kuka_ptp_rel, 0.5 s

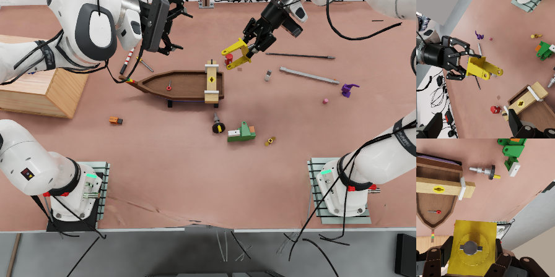R joints 32 4 -7 -117 50 102 82, 383 -132 326, -45 62 -64, -89 -33 31, 58. L joints -43 -25 -8 -141 -50 159 120, 350 62 447, 28 -72 -63, -63 36 -69, 88. Camera -225 8 1027, 37 -1 -93, -2 -100 0

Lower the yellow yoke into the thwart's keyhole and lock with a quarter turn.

R: PTP_REL {A1 -2.24, A2 7.95, A3 1.44, A4 3.25, A5 16.88, A6 -8.52, A7 -5.75}
R: GRIP(18.7)
L: PTP_REL {A1 0.17, A2 -0.04, A3 -0.11, A4 0.04, A5 -0.32, A6 -0.17, A7 0.43}
L: GRIP(88.4)
